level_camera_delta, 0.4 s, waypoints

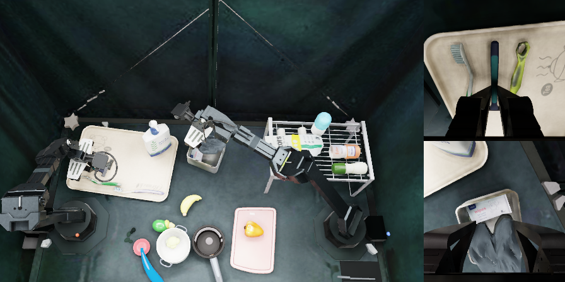R -27 1194 590, -14 99 10, 56 -1 83, 50. L -426 1276 505, 20 98 0, 22 -5 97, 7. Camera 1304, 1 90 44, 100 -1 0

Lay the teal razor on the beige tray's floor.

R495486496502498503493 L501507492496500499494
